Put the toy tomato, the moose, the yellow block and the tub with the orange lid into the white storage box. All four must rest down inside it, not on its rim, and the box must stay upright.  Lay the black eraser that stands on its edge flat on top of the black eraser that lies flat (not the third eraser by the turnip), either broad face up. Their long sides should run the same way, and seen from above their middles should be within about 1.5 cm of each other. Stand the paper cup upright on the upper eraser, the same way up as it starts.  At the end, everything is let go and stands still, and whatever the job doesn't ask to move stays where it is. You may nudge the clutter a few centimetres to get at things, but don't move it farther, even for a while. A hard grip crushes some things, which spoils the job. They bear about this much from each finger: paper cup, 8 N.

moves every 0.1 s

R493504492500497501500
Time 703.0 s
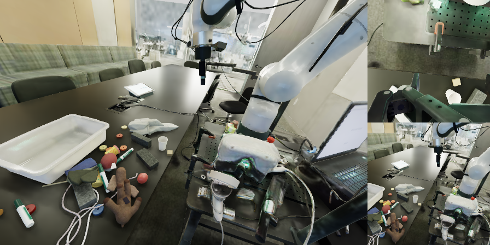C531 R531547418519597484481488403085e612442366

R487508485501494502500
R478514475501490503500
R471519468501487505500
R471520467501487505500
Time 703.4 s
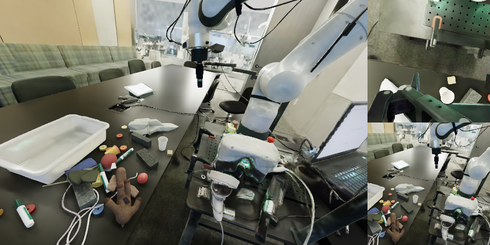C531 R526550412519597487490489401085e611442367

R471521466501487505500
R470521466500486505500
R471520467500486505500
R470520466500486506500
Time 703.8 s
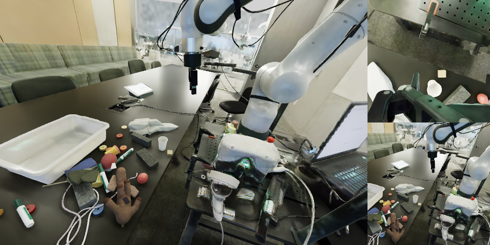C531 R517556402516598491505490401085e608441369

R469521466500486506500
R470520466500486505500
R470521466500486505500
R470521465500486505500
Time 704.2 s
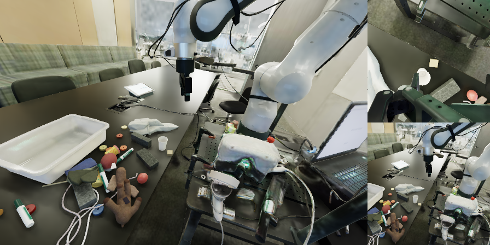C531 R510560394513599494517492402085e604440371

R470521466500486505500
R470522466500486505500
R469522465500486505500
R470521466500486505500
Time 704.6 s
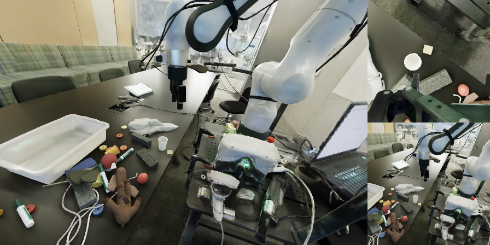C531 R500567382509600497533495406085e595438372

R469520466500486505500
R467520466500486504500
R467519467500487504500
R475514476499490503500
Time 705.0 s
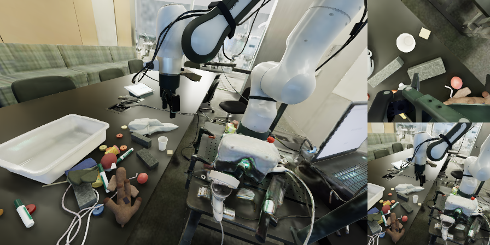C531 R492572373505600500545498411085e587438371

R478513479499491502500
R480511482499492502500
R480509483499493503500
R482508483499494503500
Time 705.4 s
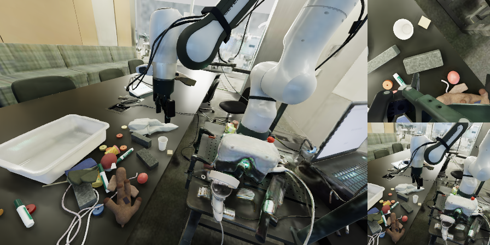C531 R488575368503600500552499414085e580438371

R485508485499494502500
R487507487499495502500
R490505491499496502500
R491504492499497502500
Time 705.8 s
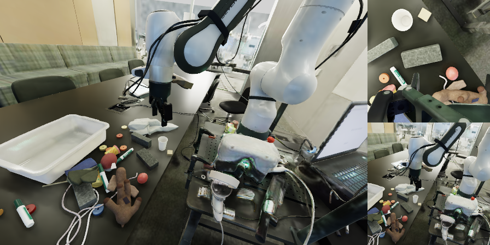C531 R485577365502600500555499417085e577438370

R491504492500497502500
R491504491500496502500
R490504491500496501500
R491504493500497501500
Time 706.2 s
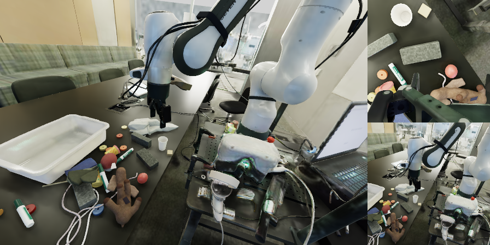C531 R483577363501600500557500418085e575439370

R493503496
R494502497
R496501498
R496501498
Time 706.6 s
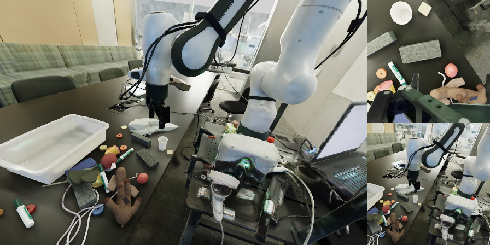C531 R483578362501600500557499418085e574439369

R496500498
R496500498
R496501498
R497501498
R497501498
R497501499
R497501499
R497501499
R497501499
R497501499
R497501499
R498501499
hold
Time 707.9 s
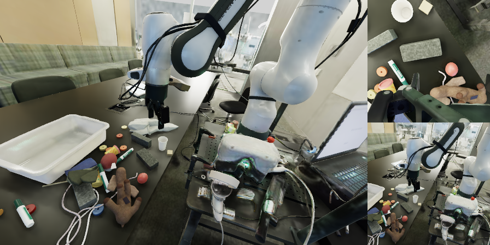C531 R482578362500600500558500418085e573439369

hold
hold
hold
R498509495500499500480
R496519490500500500480
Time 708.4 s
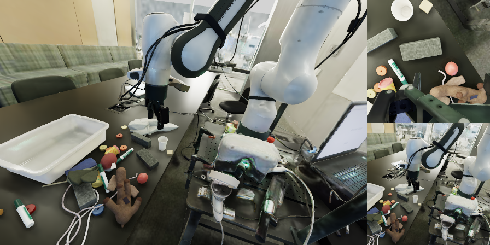C531 R482579361500600500559500419077e572439369

R494531484500500500483
R493541481500501500493
R492541481
R491543480
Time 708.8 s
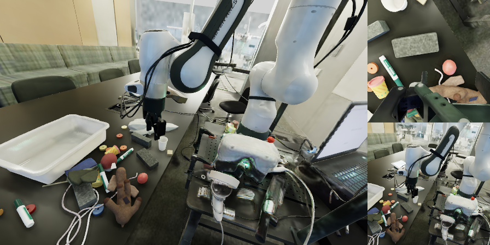C531 R480589356499600499560500420064e562442368

R489544480501503499500
R489542480501503499500
R489543480500503499500
R489544479500503499500
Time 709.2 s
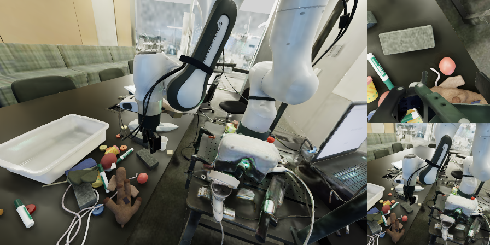C531 R478601350500600499560500420064e550447365

R489543481500503499500
R489544482501503500500
R489545483501503500500
R490543486501503500500
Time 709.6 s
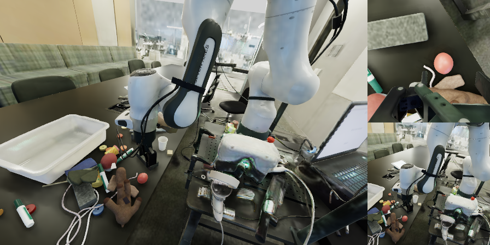C531 R476613343500600499559499420064e538454362

R492532492501503500500
R494528498501503500500
R495524503501503500500
R496521505501503500500
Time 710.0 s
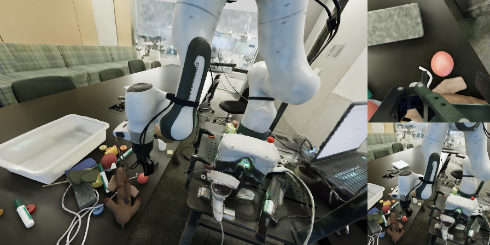C531 R475622341500600499559499419064e531461359

R497519505502503500500
R498515504
R499513503
R499511503
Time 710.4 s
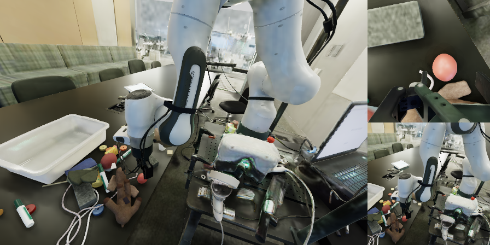C531 R474626341500600499559499419064e528464358

R499511504
R499510504
R499511505
R499508504
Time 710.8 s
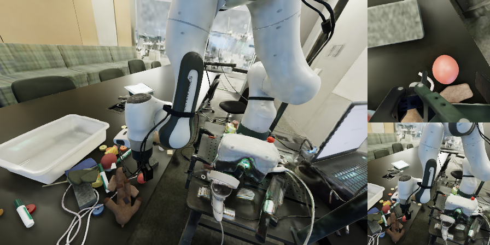C531 R474629341500600499559499419064e526466357

R499505504
R499502504
R500501504
R500500505
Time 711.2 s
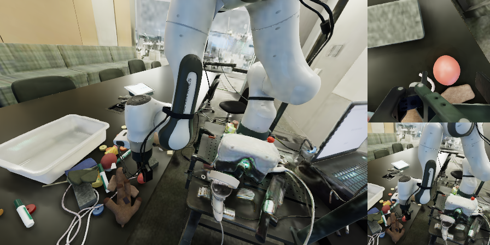C531 R474630341500600499558499419064e525467357

R500500504
R501500503
R501500503
R501500503
R501500503
R501500503
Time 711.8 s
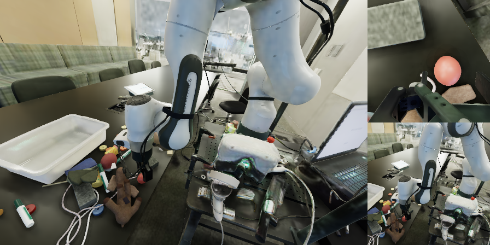C531 R474630341500600500558500418064e526467357

R501500503
hold
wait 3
R501507500
R501514499
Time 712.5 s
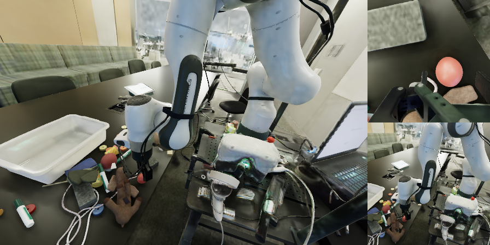C531 R474631342500600500557500418064e525468356

R500520499
R499524499
R497524499
R496523499
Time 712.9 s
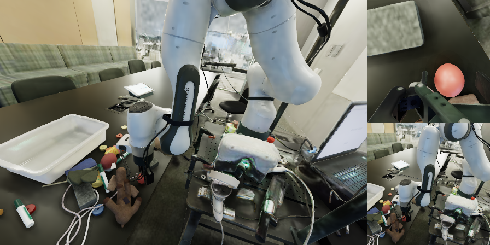C531 R475637342500600500557500418064e522472355

R496517499
R496511499
R496506499
R496502499
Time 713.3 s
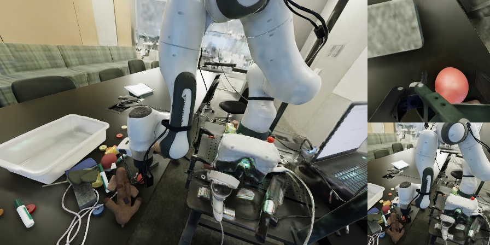C531 R475640342500600500557500418064e520475354

R496501499500500500460
R497500499500500500460
R497501500500500500460
R498501500500500500460
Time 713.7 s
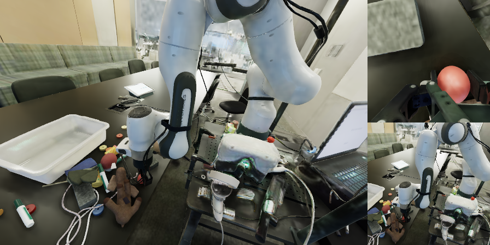C531 R474640342500600500557500418041e520475354

R498501500500500500460
R499501500500500500460
R499501500500500500461
R499501500500500500461
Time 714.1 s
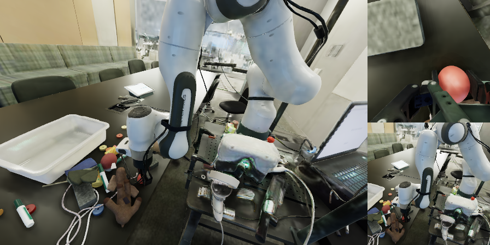C531 R474640342500600500557500418039e520475354

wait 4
R505491503
R511481506
R512462506
R512443506
R503425505499502501490
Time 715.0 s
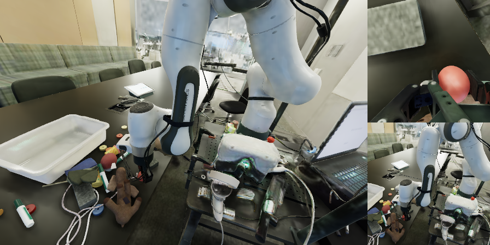C531 R474634342498600500557501418039e524470356

R496414506499505502490
R484414509498509503490
R477418512498512505490
R473439515497511504490
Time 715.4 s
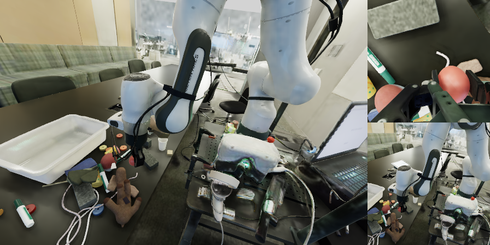C531 R465612344492600500550504414039e535457360

R472459517497510503490
R470475517497509502490
R478487512498507500490
R474493511498506500490
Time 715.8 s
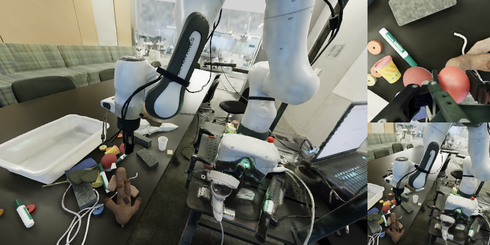C531 R455604350486599499543505410039e537455363

R469498512498506500490
R462501514498507501490
R469502512498506500490
R467503514498506500490
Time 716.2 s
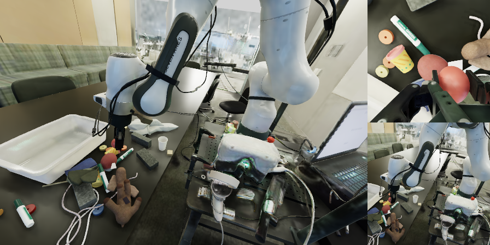C531 R445603354483599499538506408039e534457365

R465503514498507500490
R460502516497507501490
R468502513498506500490
R467503514497506501490
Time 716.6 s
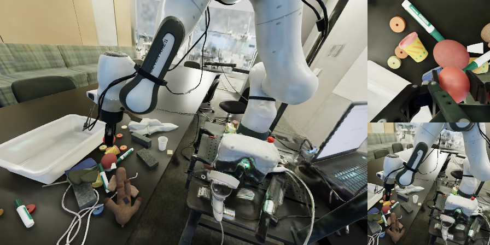C531 R434604358479598499532506405039e529462366

R464503514497507501490
R459502516497507501490
R467502512498506500490
R466503513497506501490
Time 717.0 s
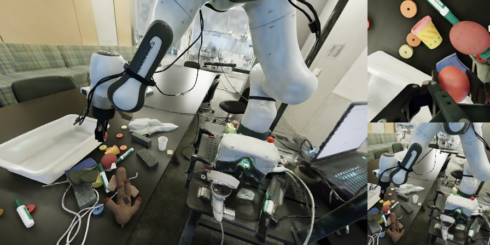C531 R423604363476597500526506404039e525466367

R464503513497507501490
R459503515497508502490
R467503512497506500490
R465504513497506501490
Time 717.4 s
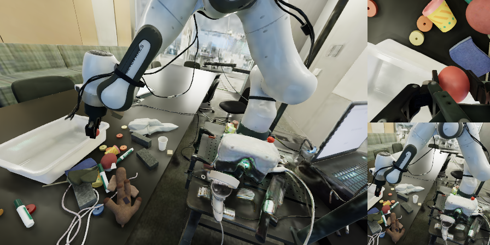C531 R413604367472596501520507402039e521472368

R463504514497507501490
R458503516496507501490
R466503513497506500490
R464503513496506501490
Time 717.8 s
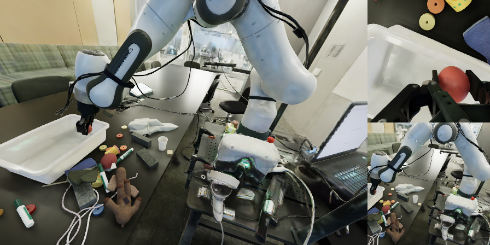C531 R402604372469595501515506401039e516478370

R462504514496507502490
R457504516496507502490
R466504513497506501490
R464507513496507501490
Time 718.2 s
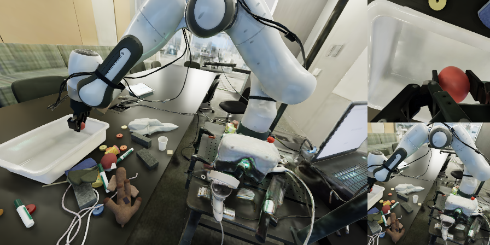C531 R391605377466594502509506401039e512485371

R461509514496508502490
R456511516496508503490
R465510513496506502490
R471522510496505501490
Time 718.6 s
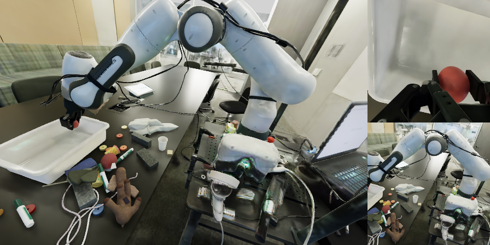C531 R381607381462592504502505400039e509495372

R476533508497503500490
R478539507497503499490
R483546505497502499490
R487548504497502499490
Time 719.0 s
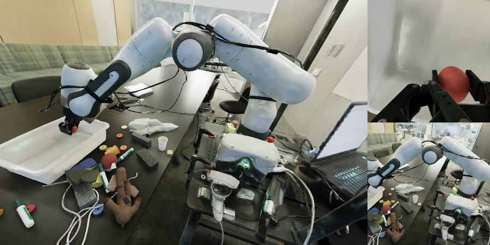C531 R376618382462592504501505400039e506508373

R491546503497501499490
R493533503497501499490
R494527503497501499490
R495521503497502499490
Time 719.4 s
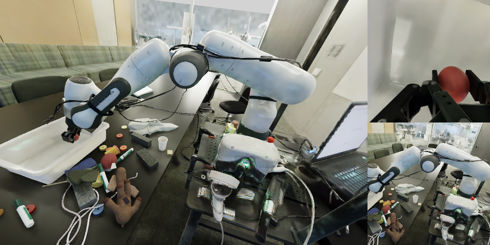C531 R375629382462592504501505400039e505521373

R496519503496502499490
R497517503496502499490
R498512503497501499490
R499510503497501499490
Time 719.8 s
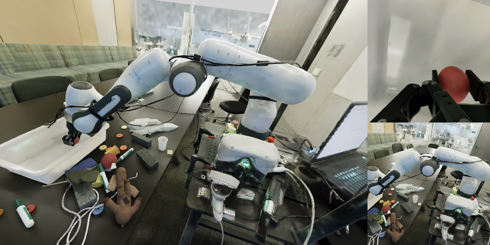C531 R374634382461592504501505400039e505527373

R499509503497501498490
R500509503497502498490
R500510503497502498490
R501511504497502499490
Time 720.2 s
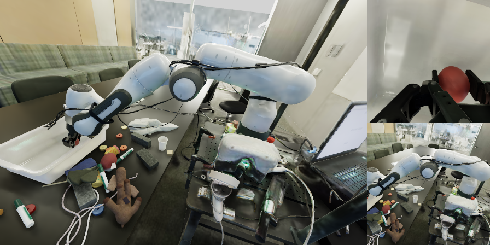C531 R374637382461592504500505400039e506531373

R501509504497501499490
R501506505497501498490
R501503505497501498490
R501501505497501498518
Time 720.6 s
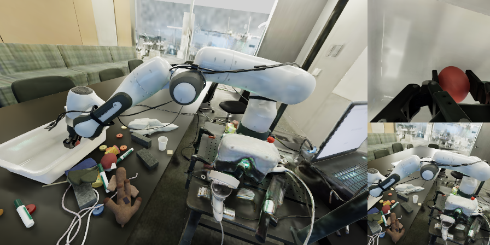C531 R374639382461592504500505400039e506534373

R501501504497501498518
R502501504497501498518
R502501504497501498511
R503501504497501498500
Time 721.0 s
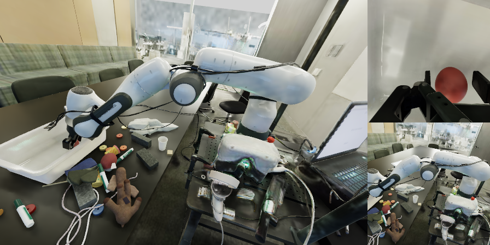C531 R374639382461592504500505400057e506534373

R503501504497501498500
R503501504497501498500
R503501504497501498500
R503501504497501498500
R503501504497501498500
R503501504497501498500
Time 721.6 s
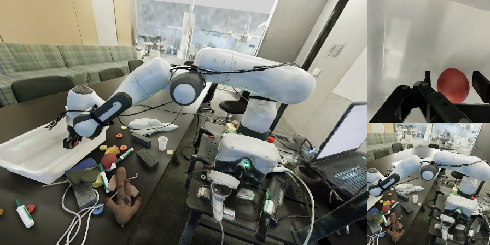C531 R374639382461592504499504400057e506534374

R502500502
hold
R500500497
R500500497
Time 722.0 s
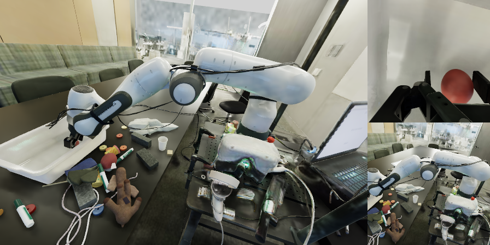C531 R374639384462593504498503400057e506534374

R500500497
R500501497
R501501497
R501501497
R500501497
R500500497
R500500497
R500500497
R501500497
R501501497
R501501497
R501501497
R501500497
R501500497
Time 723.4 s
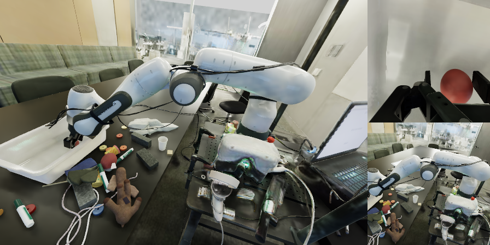C531 R374639383462593503498503400057e506535374

R501500498
hold
hold
R501488499
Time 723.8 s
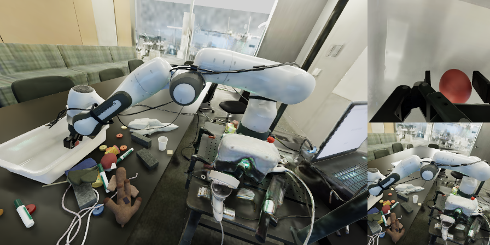C531 R374639383462593503499502400057e506534374

R501476499
R502455499
R504437499
R508425499
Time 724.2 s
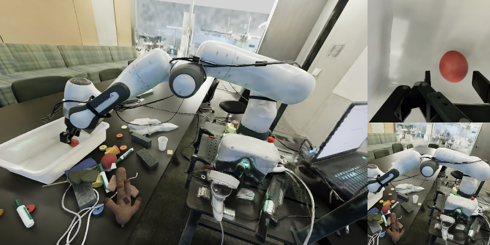C531 R372628383461592502499502400057e505526374

R513420498
R530427495499503496528
R546436493499505493528
R561457490498509490525
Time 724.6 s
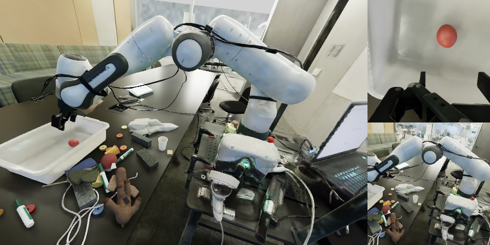C531 R373608382462592502498501400073e506505373

R569473490498512489516
R572485492498514488507
R572491495498515489500
R571493496498515489500
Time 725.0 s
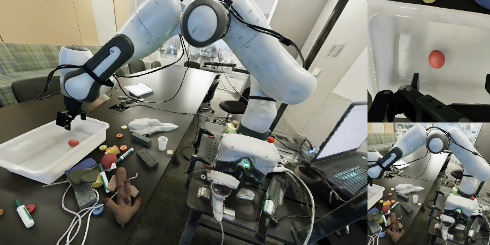C531 R389604378471596502488498401085e511489370

R568492497499515490500
R567492496499515490500
R566492495499515491500
R564492495499514492500
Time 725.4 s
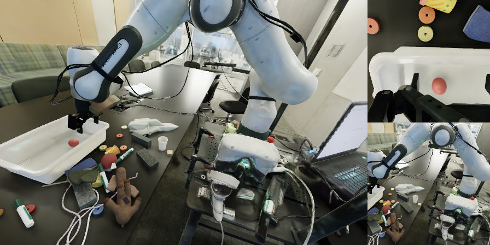C531 R404605376481598502477498403085e515480368

R562499496498515491500
R559505496498517490500
R552508498498516491500
R541518499499516491500
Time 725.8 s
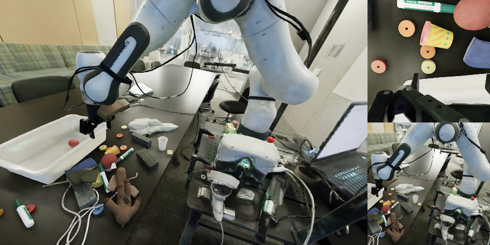C531 R419609373490600501465498406085e518475366

R532526500499516491500
R524530501499516492500
R513523503500512495500
R506524504501509497500
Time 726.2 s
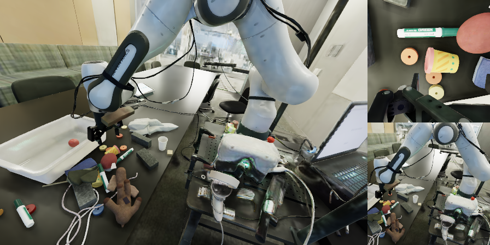C531 R427617372499600499455499411084e517477366

R501522504501507498500
R497520504501506499500
R495519504502505500500
R494516504502504500500
